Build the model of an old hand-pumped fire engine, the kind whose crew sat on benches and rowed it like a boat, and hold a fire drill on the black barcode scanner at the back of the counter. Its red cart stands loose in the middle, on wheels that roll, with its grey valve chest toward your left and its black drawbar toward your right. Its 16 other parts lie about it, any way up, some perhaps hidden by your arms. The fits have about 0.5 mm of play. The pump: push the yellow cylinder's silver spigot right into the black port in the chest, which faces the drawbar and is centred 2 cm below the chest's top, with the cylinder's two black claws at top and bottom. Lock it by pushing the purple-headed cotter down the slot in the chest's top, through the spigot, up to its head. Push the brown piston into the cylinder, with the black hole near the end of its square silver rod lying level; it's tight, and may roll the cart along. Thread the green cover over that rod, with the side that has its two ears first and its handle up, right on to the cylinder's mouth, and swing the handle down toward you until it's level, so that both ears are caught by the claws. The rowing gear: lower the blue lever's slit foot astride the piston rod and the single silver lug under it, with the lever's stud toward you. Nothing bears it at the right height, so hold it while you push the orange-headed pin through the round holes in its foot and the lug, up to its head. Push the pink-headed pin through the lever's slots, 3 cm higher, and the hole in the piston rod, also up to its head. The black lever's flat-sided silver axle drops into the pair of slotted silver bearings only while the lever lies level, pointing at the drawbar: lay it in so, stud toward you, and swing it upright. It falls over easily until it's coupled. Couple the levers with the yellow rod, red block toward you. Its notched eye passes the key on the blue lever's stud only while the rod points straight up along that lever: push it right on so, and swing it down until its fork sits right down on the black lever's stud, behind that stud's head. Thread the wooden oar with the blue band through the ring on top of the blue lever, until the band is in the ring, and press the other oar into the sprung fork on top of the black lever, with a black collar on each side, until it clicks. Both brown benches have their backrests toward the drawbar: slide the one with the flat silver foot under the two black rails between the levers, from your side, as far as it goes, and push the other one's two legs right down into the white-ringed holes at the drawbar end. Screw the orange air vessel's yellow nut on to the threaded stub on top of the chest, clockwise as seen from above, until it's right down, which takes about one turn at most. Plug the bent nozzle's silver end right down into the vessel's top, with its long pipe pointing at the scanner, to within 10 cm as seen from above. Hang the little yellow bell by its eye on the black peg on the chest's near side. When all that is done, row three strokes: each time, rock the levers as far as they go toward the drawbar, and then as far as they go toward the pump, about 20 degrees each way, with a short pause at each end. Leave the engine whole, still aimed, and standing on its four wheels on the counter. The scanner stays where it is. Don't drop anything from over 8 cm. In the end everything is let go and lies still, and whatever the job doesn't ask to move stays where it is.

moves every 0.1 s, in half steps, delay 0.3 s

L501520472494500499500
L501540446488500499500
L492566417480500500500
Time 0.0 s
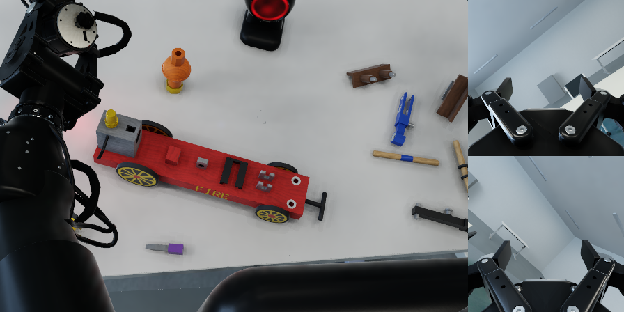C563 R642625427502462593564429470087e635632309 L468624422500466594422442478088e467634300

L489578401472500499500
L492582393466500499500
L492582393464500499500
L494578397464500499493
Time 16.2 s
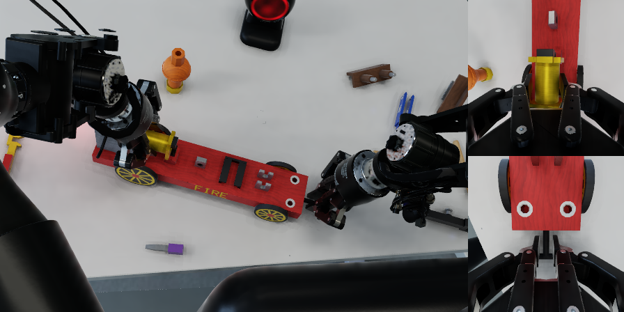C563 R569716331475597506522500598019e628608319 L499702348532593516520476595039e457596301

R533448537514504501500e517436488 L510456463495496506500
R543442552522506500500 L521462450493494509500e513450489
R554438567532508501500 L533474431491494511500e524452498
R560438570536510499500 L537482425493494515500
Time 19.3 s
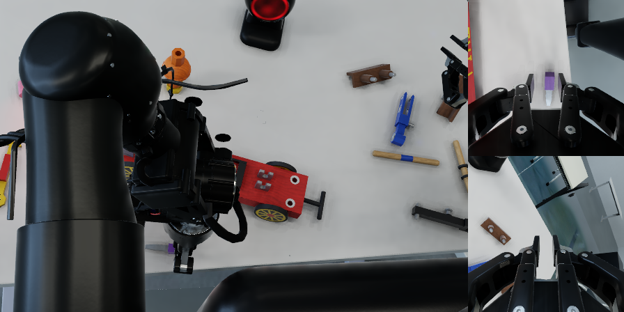C563 R614663383486547587542423548019e656591296 L514716310501600500506499600035e485597311

L501506494500500502465
L501502494498500500478
L498502496498500500486
L500502496498500500486
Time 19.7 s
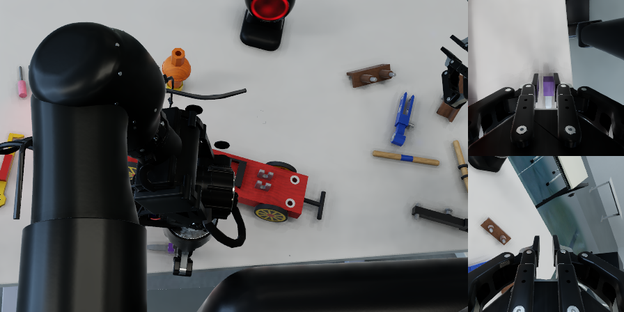C563 R614663383486547587542423548019e656591296 L514720310500600501506499600022e486601312

L500502496498500500486
L500492496
L500480496
L500464496
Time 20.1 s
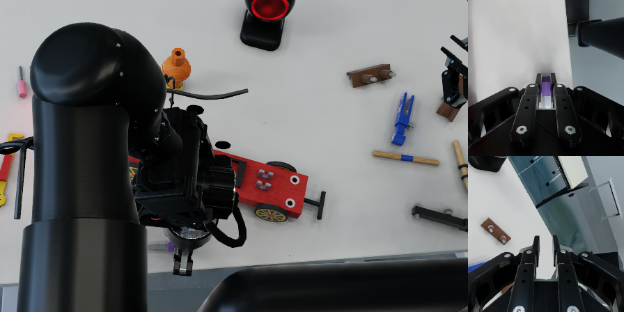C563 R614663383486547587542423548019e656591296 L514720310500600500506500600014e486601312

L498454500
L498470502
L500490502
hold
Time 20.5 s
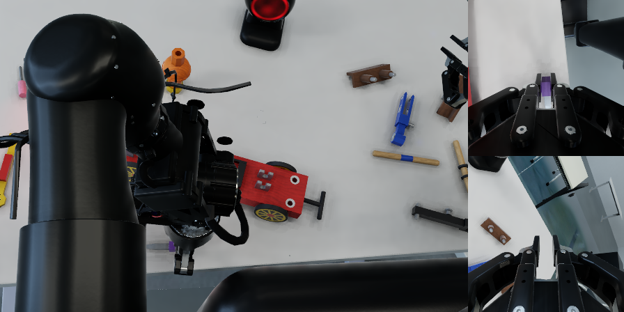C563 R614663383486547587542423548019e656591296 L514717309500600500506500600014e486598311

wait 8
L506482497499496492490
L515464495500492484490
L530458501501484470490
L542462504504478458490
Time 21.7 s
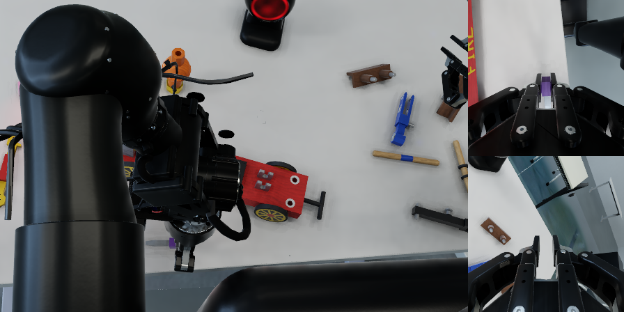C563 R614663383486547587542423548019e656591296 L514713309500600500506500600014e485595311

L541460514506474454490
L536456518506472454490
L529450531512472455490
L523446536514470457490
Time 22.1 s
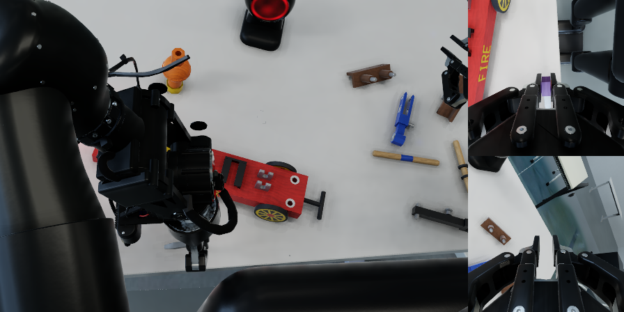C563 R614663383486547587542423548019e656591296 L520706308520598501497500600014e474590308

L510444543516470461490
L503440549518470464490
L491440553521470468490
L483440557523470470490
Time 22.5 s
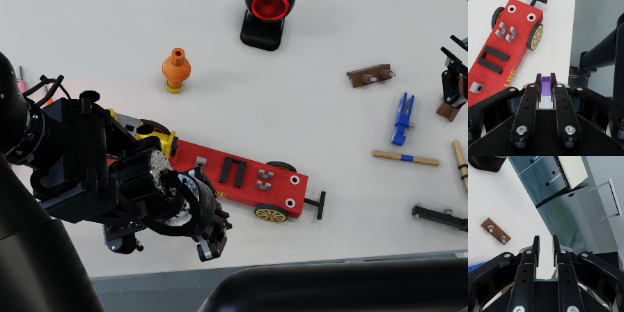C563 R614663383486547587542423548019e656591296 L528694315552584517475496597014e457591300

L470442557523470472490
L464444557525472474490
L457446554524472476490
L453450552524470478490
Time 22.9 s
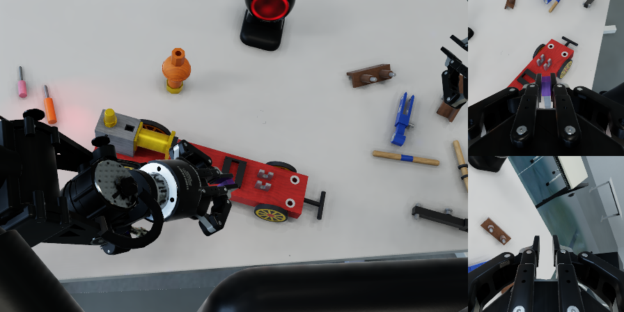C563 R614663383486547587542423548019e656591296 L528683324564567538457490590014e447592293

L447454551526470478490
L445456549526472478490
L437470548526468476490
L438478544527466474490e480564476
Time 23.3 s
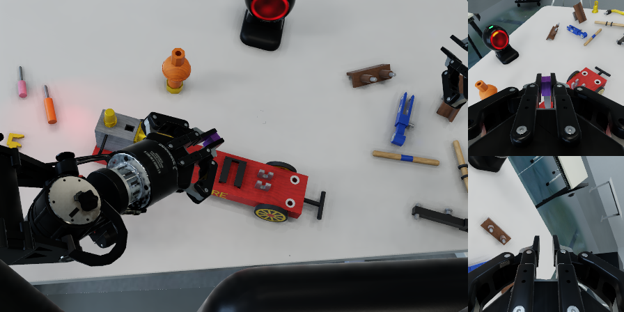C563 R614663383486547587542423548019e656591296 L520669337564543564436483575014e439595284

L435504530519464474490e479588466
L425522523515460471490
L421550509507460473490
L418568496501458472490
